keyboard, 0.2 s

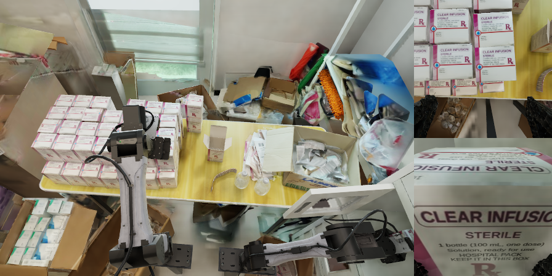R 751 946 155, 96 21 19, 19 0 -98, 65. L -166 669 395, 1 88 47, 100 2 -6, 92. Camera 970, 2 84 55, 100 -2 0

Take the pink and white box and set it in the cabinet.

R> d4 f6 j1 x2 L> x1
